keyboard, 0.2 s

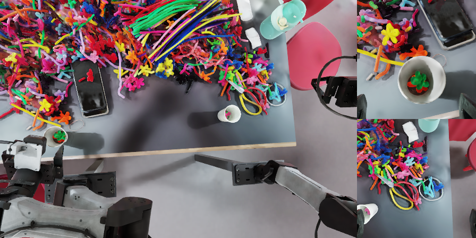R 532 529 144, -3 87 49, 100 1 6, 98. L -198 728 -26, 12 73 67, 99 -2 -14, 85. Camera 854, 23 97 8, 97 -23 0

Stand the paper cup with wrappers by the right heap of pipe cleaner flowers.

L> x1
